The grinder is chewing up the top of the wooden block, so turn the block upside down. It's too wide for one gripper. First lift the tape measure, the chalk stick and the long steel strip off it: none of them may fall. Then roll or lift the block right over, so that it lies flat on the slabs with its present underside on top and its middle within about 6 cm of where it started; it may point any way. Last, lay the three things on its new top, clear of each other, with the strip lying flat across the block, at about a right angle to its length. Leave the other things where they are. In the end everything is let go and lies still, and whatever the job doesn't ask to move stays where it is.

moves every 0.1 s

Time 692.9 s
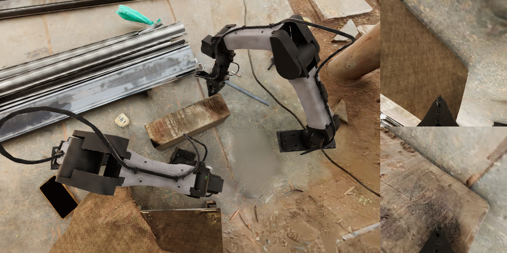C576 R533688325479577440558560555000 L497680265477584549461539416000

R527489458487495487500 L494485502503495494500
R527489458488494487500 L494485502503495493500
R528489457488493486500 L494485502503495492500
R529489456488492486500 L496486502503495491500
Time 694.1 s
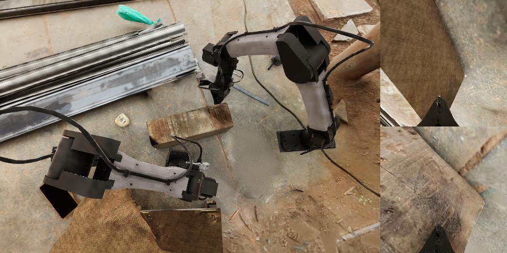C576 R538687317488580441555555563000 L496679265481583553479549415000

R529488457489492486500 L500488501502494489500
R528488457490492486500 L500488500502494489500
R528489457490492487500 L500488500502495488500
R528489457489493489500 L500488500502495488500
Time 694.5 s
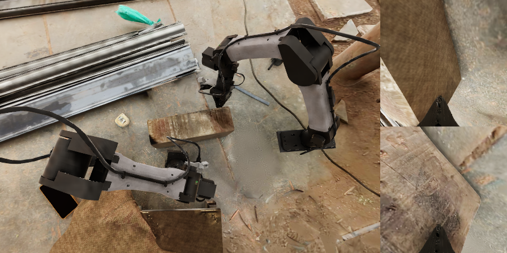C576 R541686312494581442552552568000 L495679265484583554487552416000

R526489461488494489500 L500488501501496490500
R525489463488495490500 L502488501501496490500
R524489463488495491500 L501489501501496490500
R524489462488494491500 L500489502501496490500
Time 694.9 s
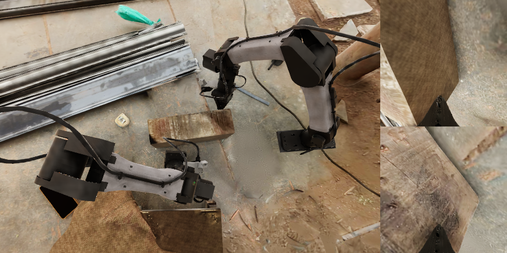C576 R542686311494582443549552570000 L496678265486583554493554416000

R524489460488494491500 L500489501501496490500
R524490459487494491500 L501488501501496490500
R524490460487494491500 L501488501501496490500
R522490462487495490500 L501488501501497492500
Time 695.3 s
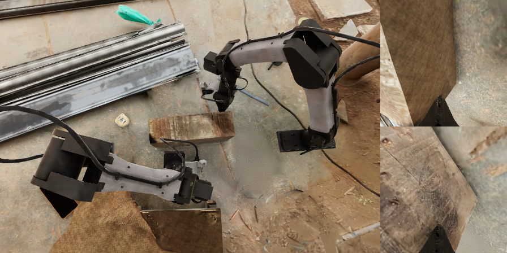C576 R543686309495582443546552572000 L496678265487583554498555416000

R521490465487496490500 L501488501501498493500
R521490466487497490500 L501489501500499494500
R520490466487497490500 L501489501500500494500
R521490466487497490500 L501489501500500494500
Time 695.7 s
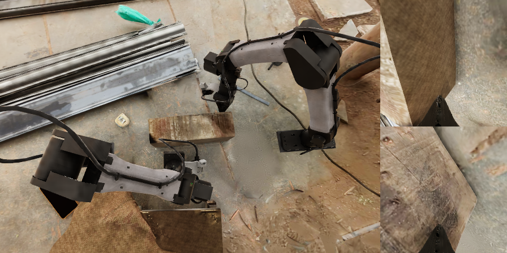C576 R544686308495582443545552572000 L496678265488583554500555416000

R520490466487498489500 L500489501500500495500
R520490466487498489500 L500488502500500495500
R520490466487498489500 L500488502500500495500
R520490466487498489500 L500488501500500495500
R520490466487498489500 L500489501500500495500
R520490466487498489500 L500489502500500495500
R520490466487498489500 L500489502500500495500
R520490466487498489500 L500489502500500495500
R520490466487498489500 L500489502500500495500
R520490466487498489500 L500489502500500495500
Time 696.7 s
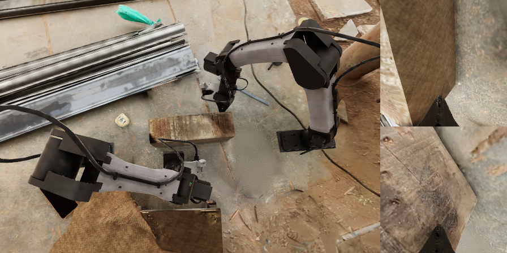C576 R544686308496582443545552572000 L496678265489583554501555416000

R520490466487498489500 L501489501500500496500
R520490466487498489500 L502493501501500497500
R520490466487498489500 L501498500
R520490466487498489500
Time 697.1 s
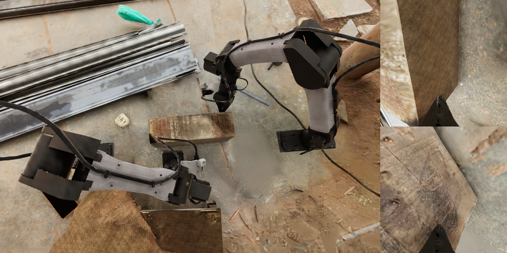C576 R544686308496582443545552572000 L496675265492583555502555416000

R520490466487498489500
R520490466487498489500
R520490466487498489500
R519491463488495492500 L497501498500499498500
R518492459490493494500 L494501497500497497500
R517492460490493494500 L495500497500497497500
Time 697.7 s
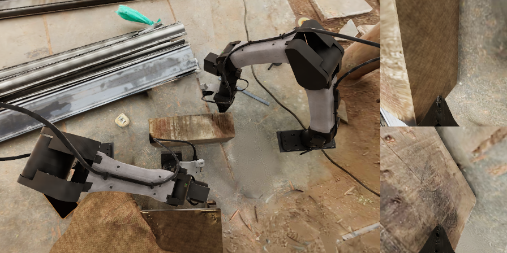C576 R544686308496583444544552574000 L495676265492583555503555417000

R515493459490493495500 L496498496500497495500
R513494459490493496500 L497497496500496493500
R513494458489493498500 L497497497500495492500
R514493456489493498500 L500498498501494491500
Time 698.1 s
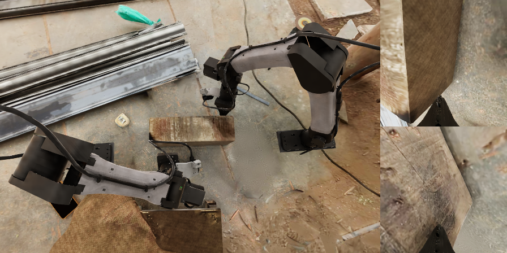C576 R545687304498585447537550578000 L493675263494583555509556417000

R513492459488495497500 L502498499501495493500
R512491460487496497500 L501499499501495493500
R511490460487496498500 L501498499501495492500
R510490462487497498500 L500498499501496494500
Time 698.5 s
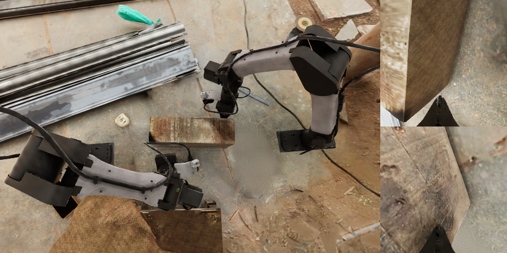C576 R546687301498585448533550580000 L493675263497583556516556419000

R511491459487497499500 L501498499501495493500
R510491458487498500500 L502498499502495492500
R509490461487499500500 L501498500501496493500
R509490459486499500500 L501498499502496492500
